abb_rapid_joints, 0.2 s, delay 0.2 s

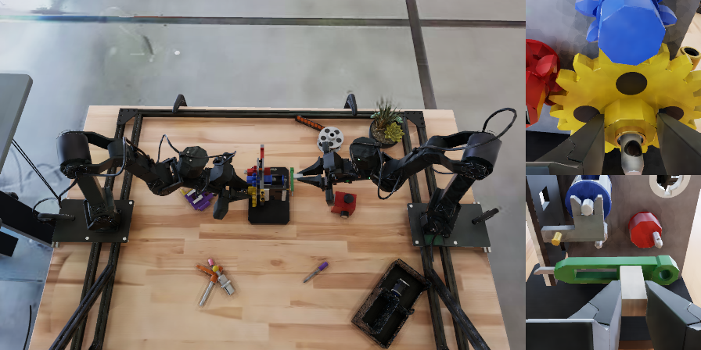R joints -28 99 21 60 -28 -8, 112 -86 95, 0 96 -29, 100 0 -2, 12. L joints 21 101 26 52 23 0, 77 62 74, -7 -92 -38, -99 1 16, 26. Camera -300 14 1030, 41 1 -91, 1 -100 0
T_ROB_R: MoveAbsJ [-28.5,98.8,21.0,59.5,-27.6,-7.8], vmax, fine, tool0;
T_ROB_R: g_MoveTo 11.7;
T_ROB_L: MoveAbsJ [20.7,101.3,25.7,51.6,22.7,0.2], vmax, fine, tool0;
T_ROB_L: g_MoveTo 26.0;

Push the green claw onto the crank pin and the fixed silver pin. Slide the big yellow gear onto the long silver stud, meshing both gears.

T_ROB_R: MoveAbsJ [-28.3,102.3,22.2,62.3,-27.3,-7.9], vmax, fine, tool0;
T_ROB_R: g_MoveTo 0.0;
T_ROB_L: g_MoveTo 0.0;
